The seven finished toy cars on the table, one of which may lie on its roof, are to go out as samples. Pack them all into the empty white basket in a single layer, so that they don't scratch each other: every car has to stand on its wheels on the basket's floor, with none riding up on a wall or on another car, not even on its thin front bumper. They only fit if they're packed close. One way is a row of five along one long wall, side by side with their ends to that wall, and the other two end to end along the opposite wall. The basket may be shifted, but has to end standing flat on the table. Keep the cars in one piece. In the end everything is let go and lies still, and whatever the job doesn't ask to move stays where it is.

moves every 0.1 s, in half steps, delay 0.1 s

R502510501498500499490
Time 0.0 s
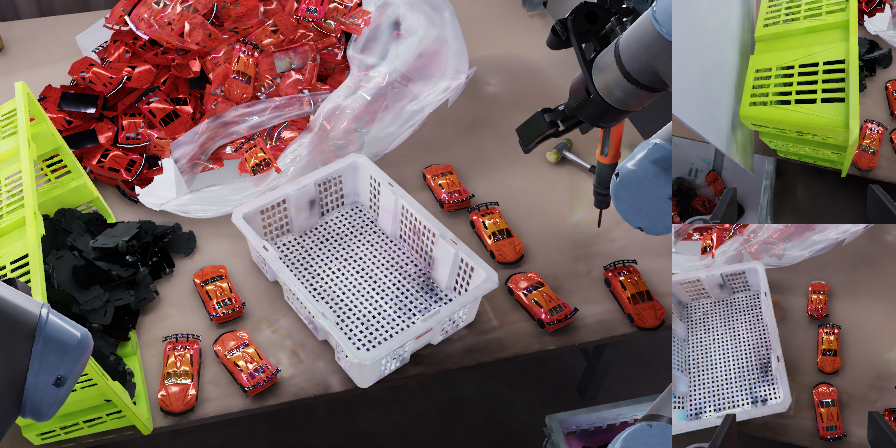C546 R567668449479588544591501542088 L401669373479587545590500543087

R505518504496500499490
R515566510490498494490
R525610518482496491490
R537656527473496485500
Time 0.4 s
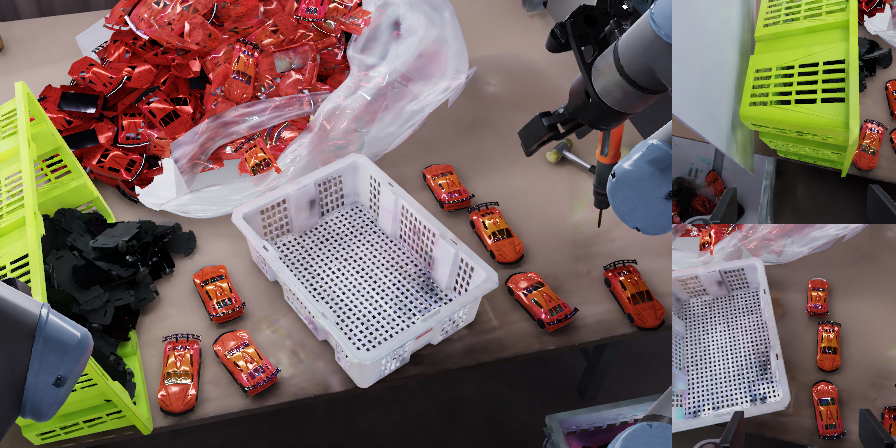C546 R568672450480589541590500543077 L401669373479587545590500543087

R544688532468494483500
R551710535464494482500
R553720535462494481500
R555726536462494481500
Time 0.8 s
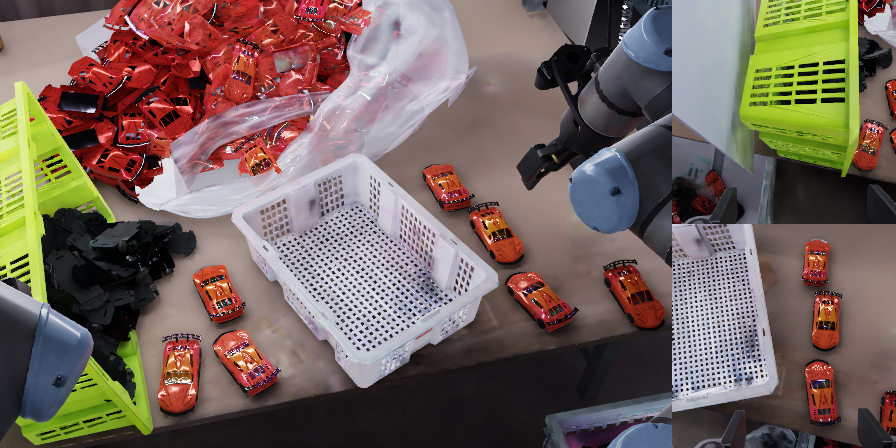C546 R573695454486595529589500545077 L401669373479587545590500543087

R555728534460494480500
R555728534460494480500
R555728534460494480500
R549722529466494483500
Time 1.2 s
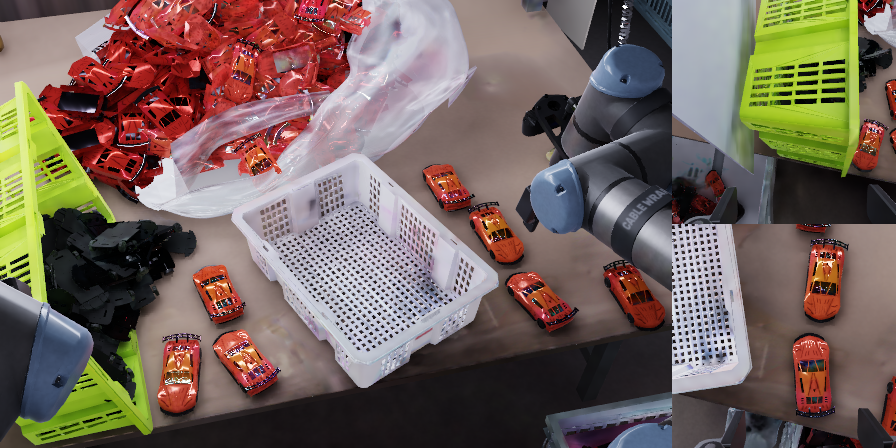C546 R580722459494599513588500547077 L401669373479587545590500543087

R542716525471496487500
R530700516480496490500
R521684508487498495500
R512640502493498497500
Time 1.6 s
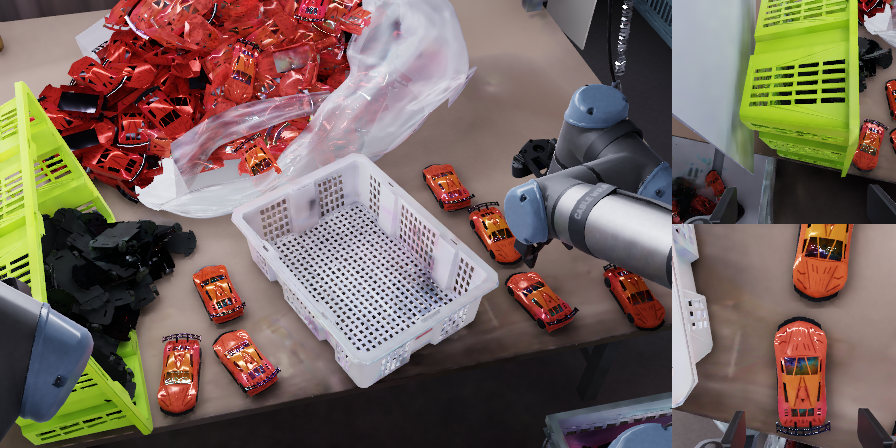C546 R584747462499600501587500549077 L401669373479587545590500543087

R506602500
R504562500
R503536499
R503518499
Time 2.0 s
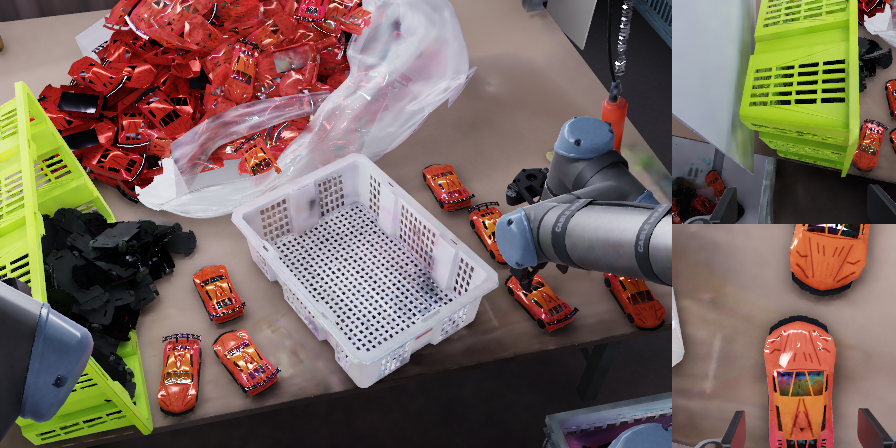C546 R585759462500600500587500549077 L401669373479587545590500543087

R501510498
R500506500
hold
hold
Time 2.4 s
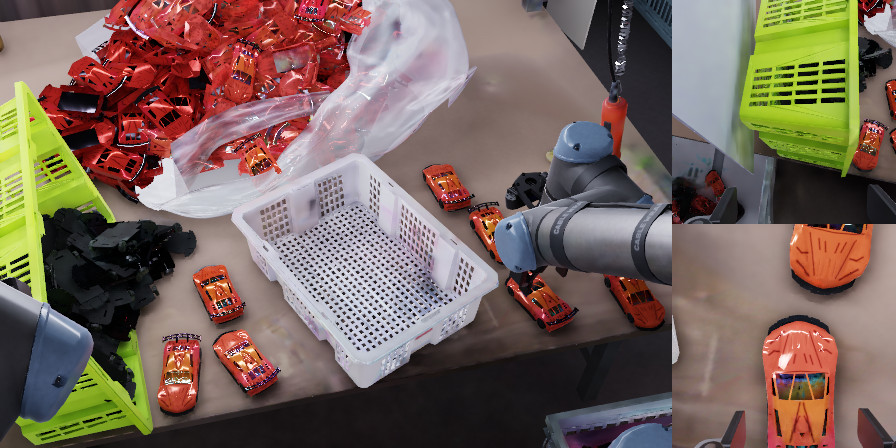C546 R585760462500600500587500549077 L401669373479587545590500543087

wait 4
R502504501
R502508501
R502526501
R503542499
R503552499
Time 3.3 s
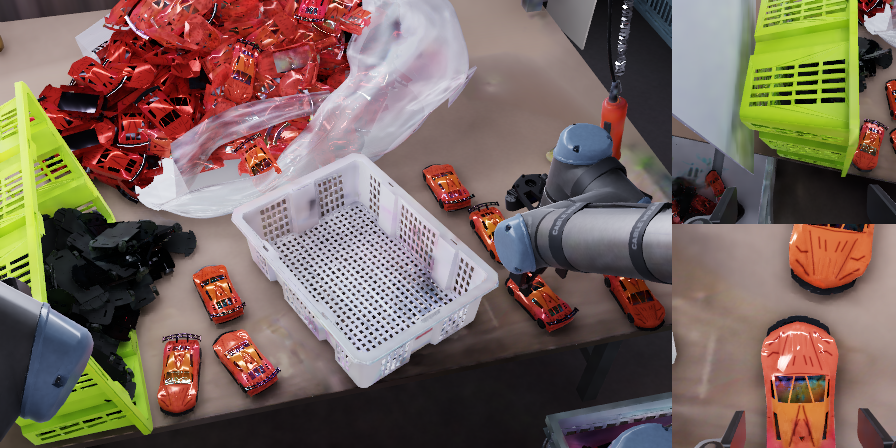C546 R585762462500600500587501549077 L401669373479587545590500543087

R503556499
R502546501
R500536500
R500522500
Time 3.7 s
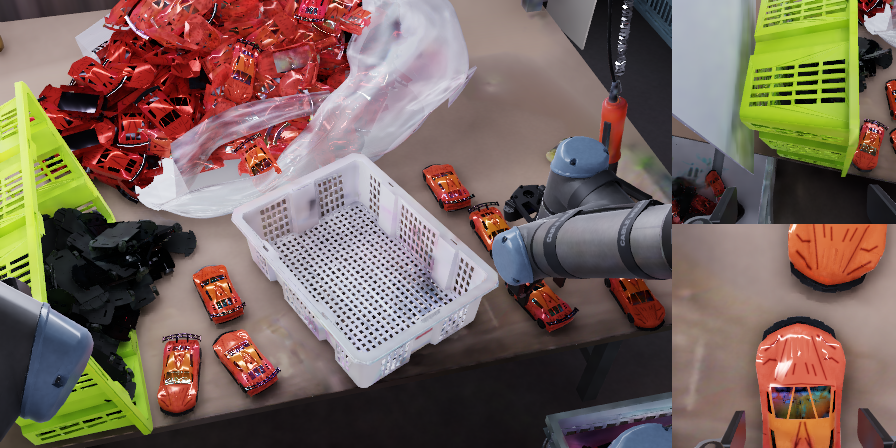C546 R586768462500600500587501549077 L401669373479587545590500543087

R500512500
R500506500
hold
hold
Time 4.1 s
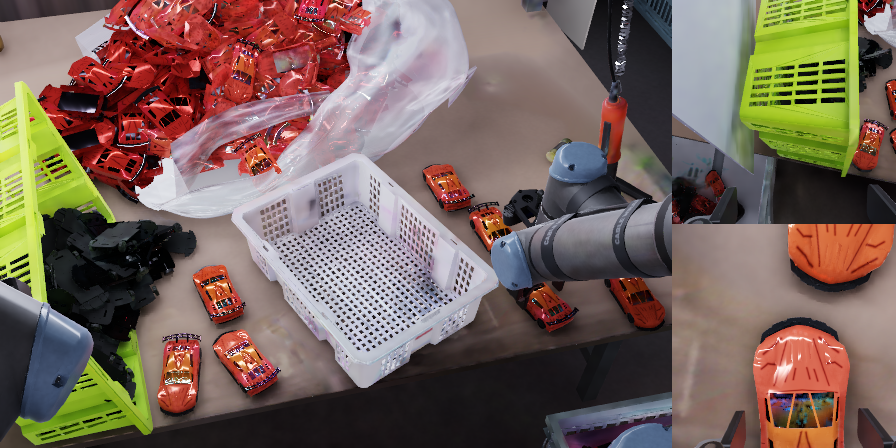C546 R586770462500600500587501549077 L401669373479587545590500543087

hold
hold
R500500500500500500460
R500500500500500500460
R500500500500500500460
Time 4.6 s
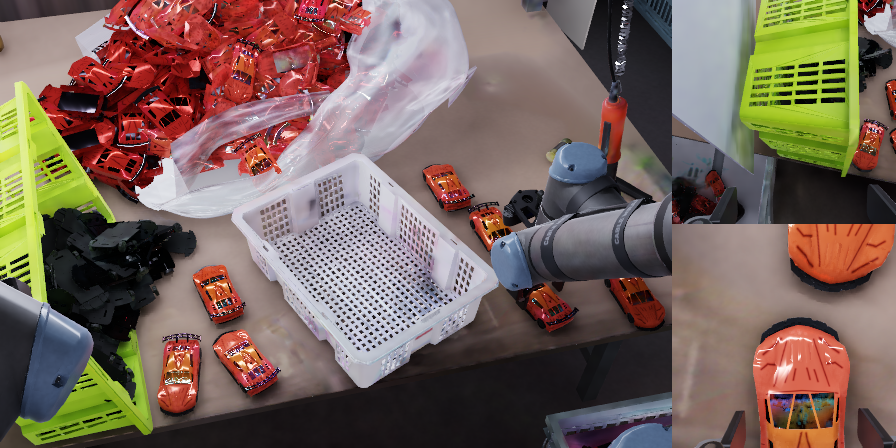C546 R586770462500600500587501549077 L401669373479587545590500543087

R500498500
R500482500500500500466
R500466500500500500472
R497422501500500500472
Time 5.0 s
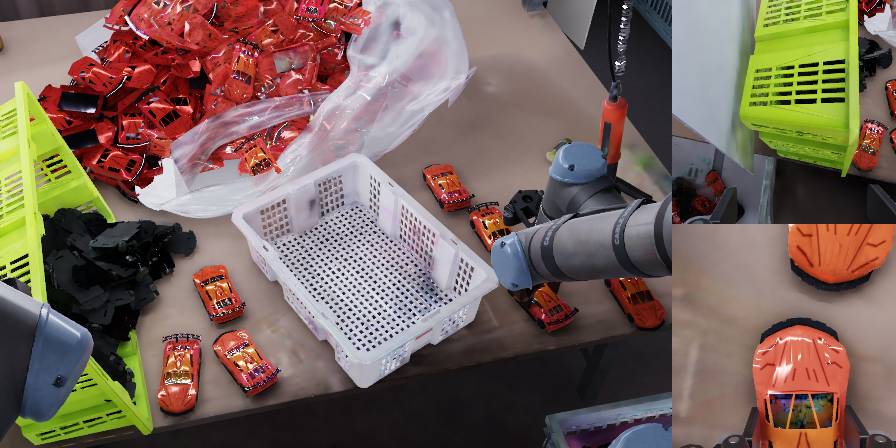C546 R586769461500600499587501549058 L401669373479587545590500543087

R495384502502500501472
R469354507
R442334512
R402332520500498500490
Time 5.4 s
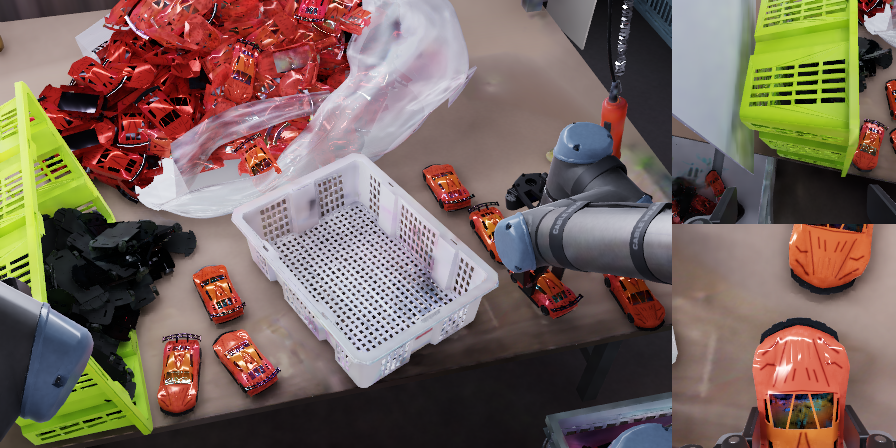C546 R584756462500600500587501549058 L401669373479587545590500543087

R370336525
R341356529500496500490
R323376532500494500490
R305410534500494500490
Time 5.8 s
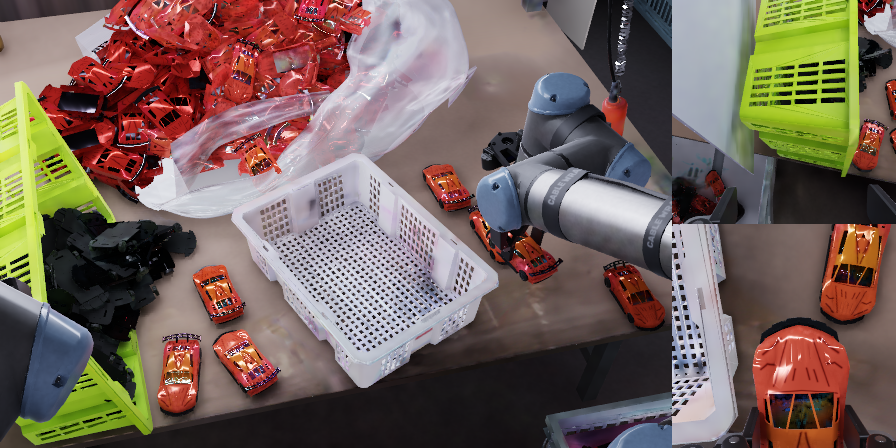C546 R568737465500600499586501550058 L401669373479587545590500543087

R291442537500492500490
R280466537500492500490
R275482540500492500490
R270492540500492500490
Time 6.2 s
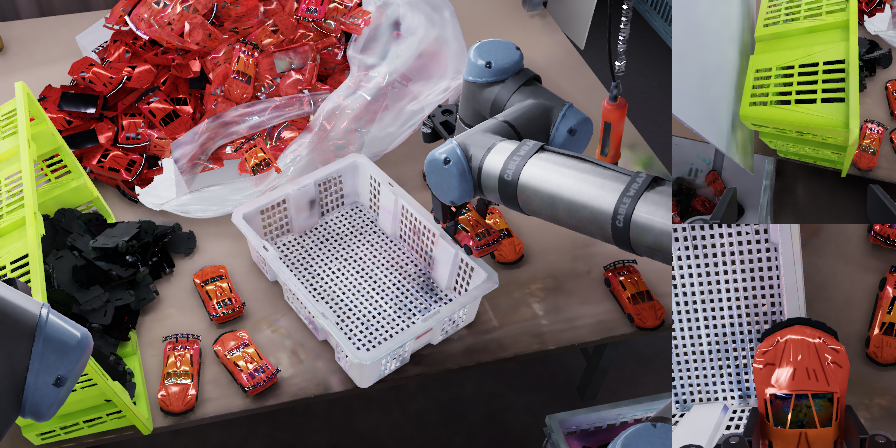C546 R543730470500600499585500553058 L401669373479587545590500543087

R270498540500494500490
R270510540502494501490
R273518539502494501490
R284528537500494500490
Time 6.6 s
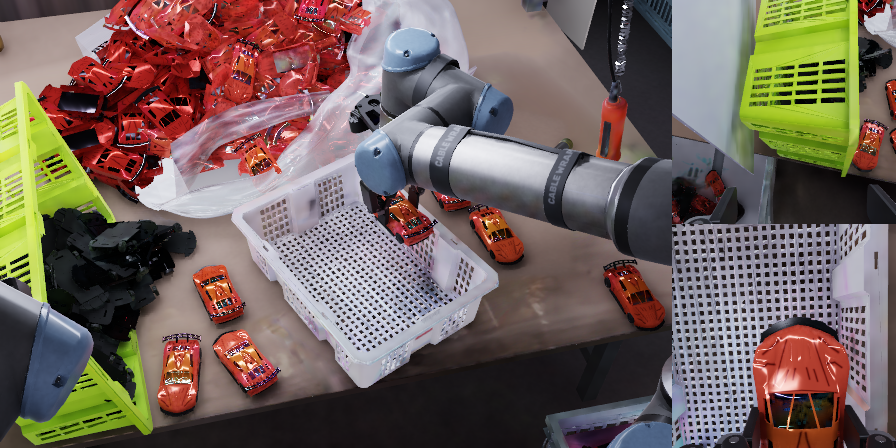C546 R516731475500600499583500555058 L401669373479587545590500543087

R293534536500494500490
R339530528
R379524520
R425516512
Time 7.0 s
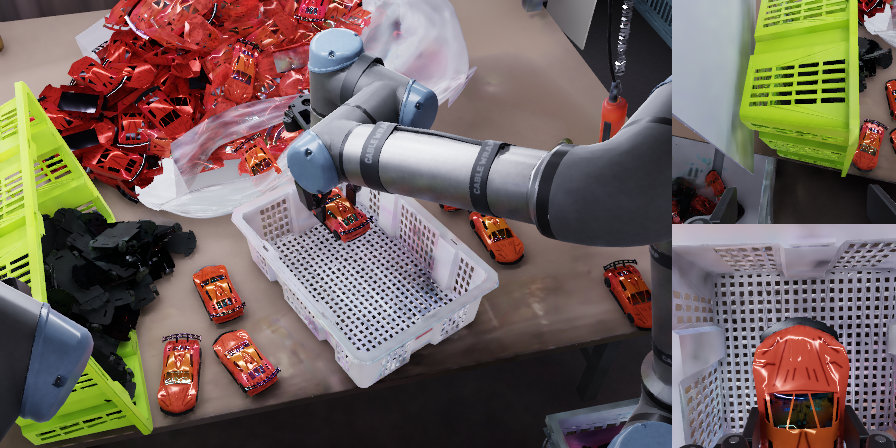C546 R494734480500600499582500557058 L401669373479587545590500543087

R455508506
R475504503
R487500501
R494500500
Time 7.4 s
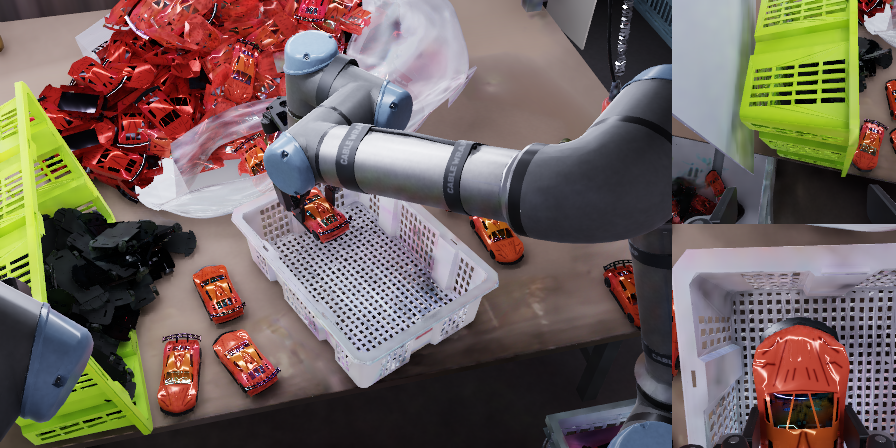C546 R489735480500600499582500557058 L401669373479587545590500543087

R496498500
hold
hold
hold
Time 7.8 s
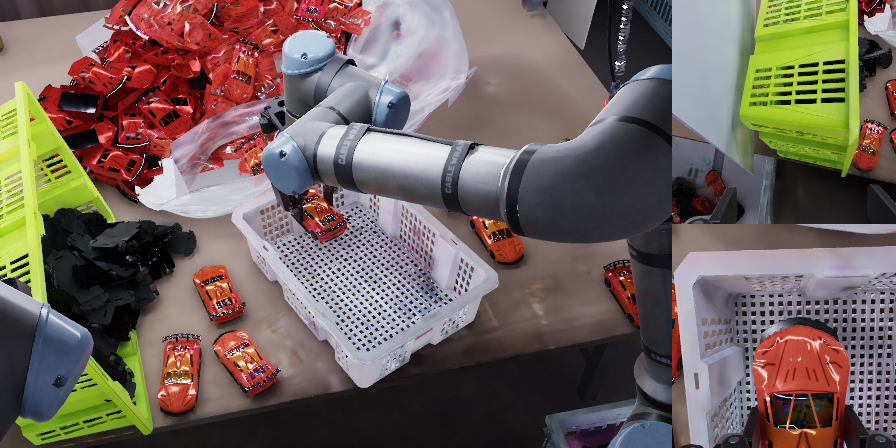C546 R488735480500600500582500557058 L401669373479587545590500543087

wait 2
R501512498
R501522498
R500560500
R503596499
R502626501
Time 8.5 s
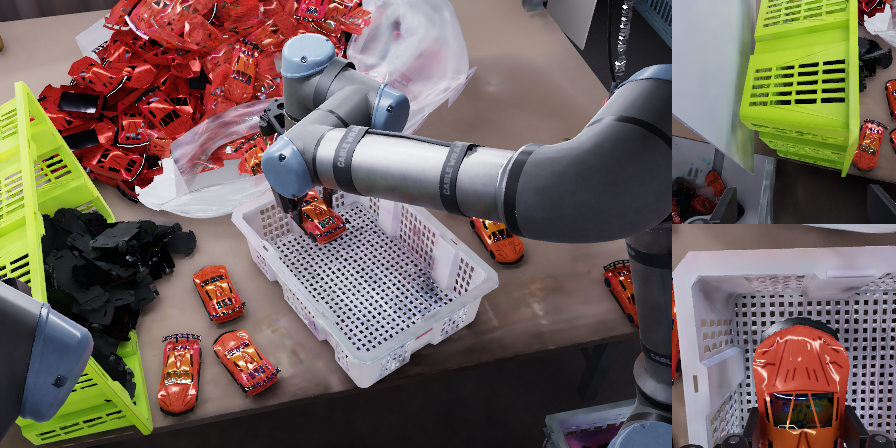C546 R488739480500600500582500557058 L401669373479587545590500543087

R503648499
R503644499
R503636499
R503612499
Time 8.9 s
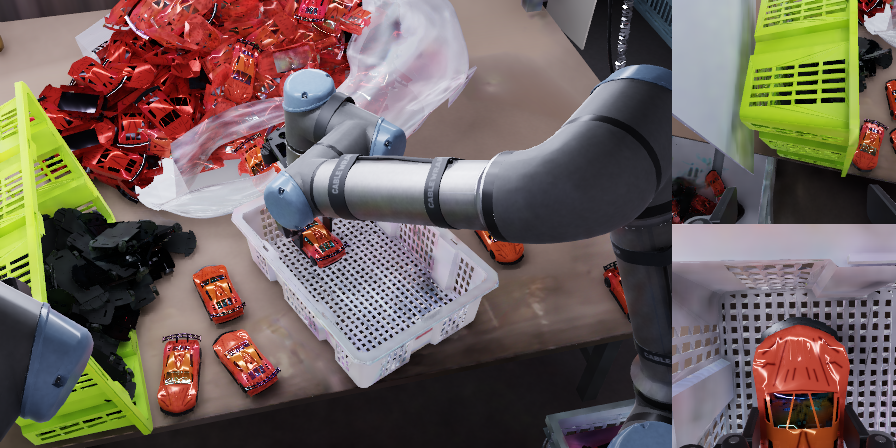C546 R488756480500600500582500557058 L401669373479587545590500543087

R503594499
R503568499
R503546499
R503528499
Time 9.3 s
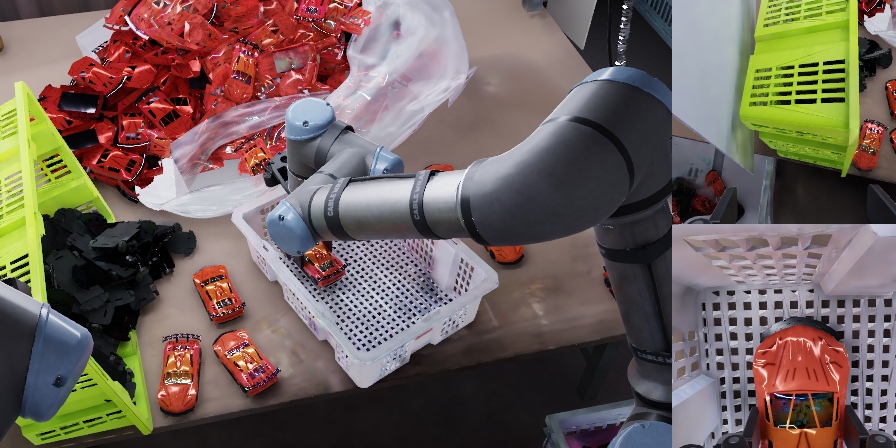C546 R488766480500600500582500557058 L401669373479587545590500543087

R503516499
R503510499
R503506499
hold
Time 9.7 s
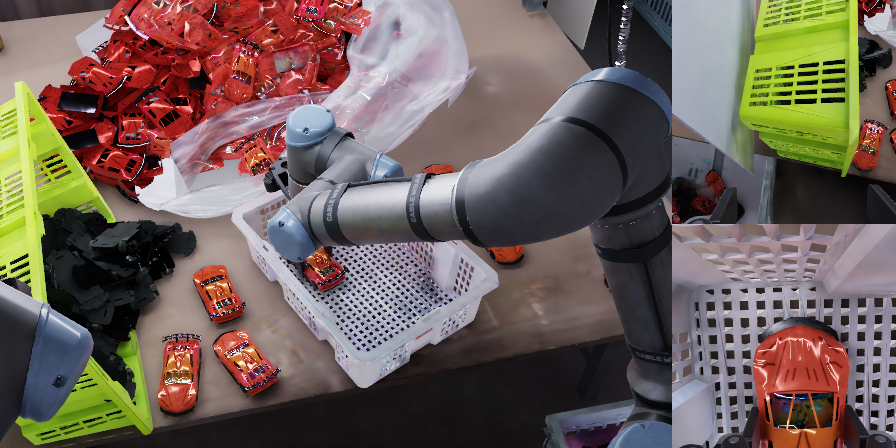C546 R488768480500600500582500557058 L401669373479587545590500543087

hold
hold
hold
hold
R500498500500500500514
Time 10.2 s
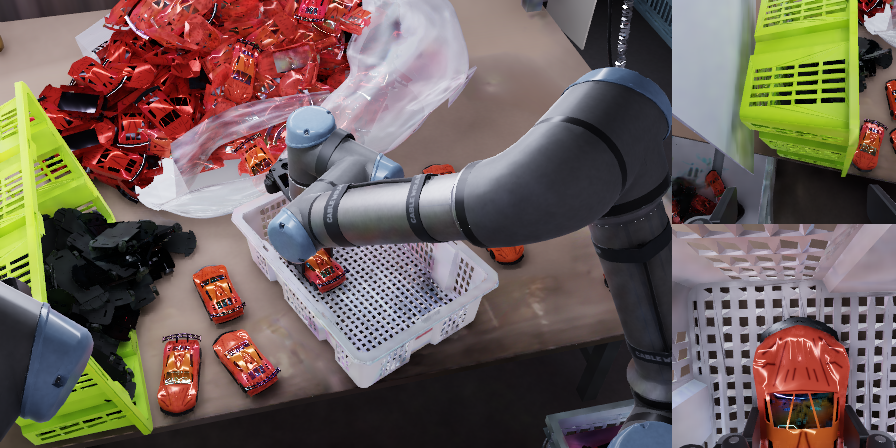C546 R488768480500600500582500557058 L401669373479587545590500543087

R500498500500500500505
R498498499496500505505
R497496497494500510505
R492490493480500529500
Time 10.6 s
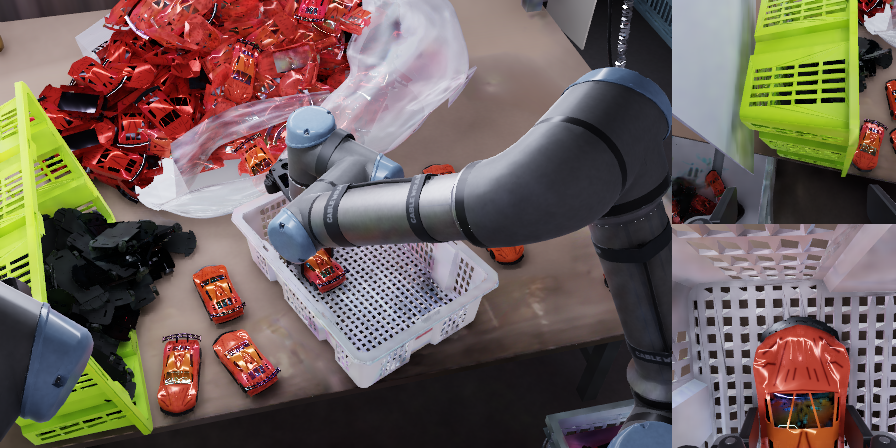C546 R488768480499600499582502558063 L401669373479587545590500543087

R490486488469500546500
R477480481464500555500
R469478475461500556500
R468482477471500542500
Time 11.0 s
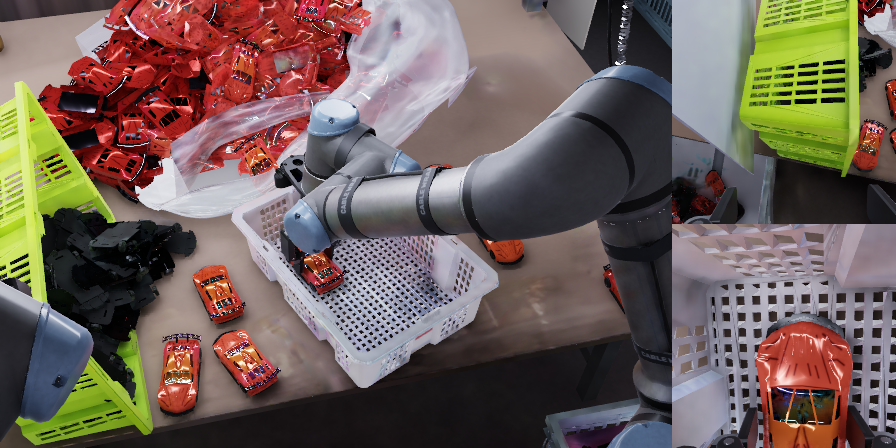C546 R486767478481597486580523556062 L401669373479587545590500543087

R471488480480500529500
R481492488489500517500
R488496493495500509500
R494498498
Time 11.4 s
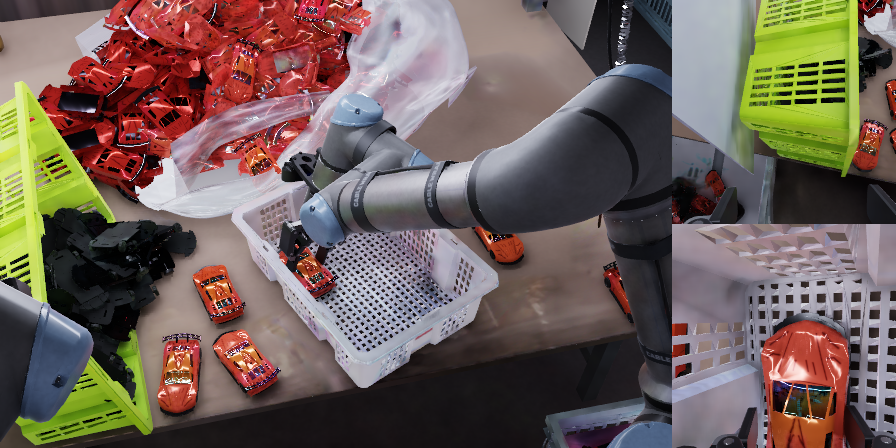C546 R483766476470593478576537553062 L401669373479587545590500543087

hold
hold
hold
hold
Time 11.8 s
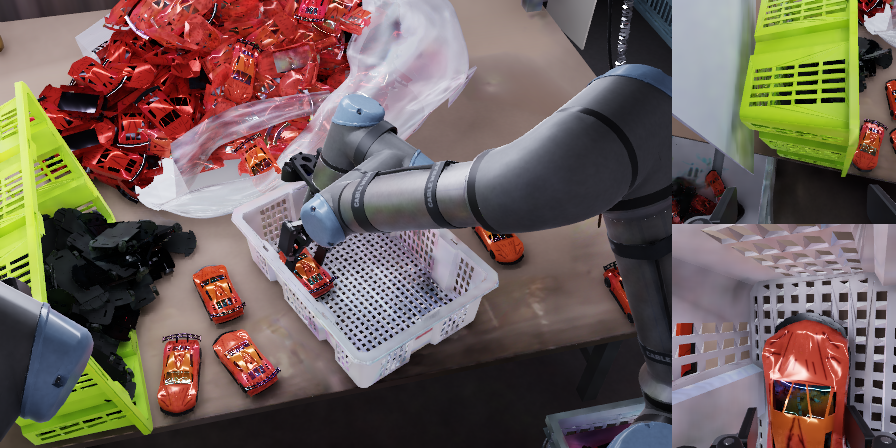C546 R483766475469593478576538553062 L401669373479587545590500543087

R499496502500500500515
R501492503500500500515
R507464505500500500515
R512436509500500500515
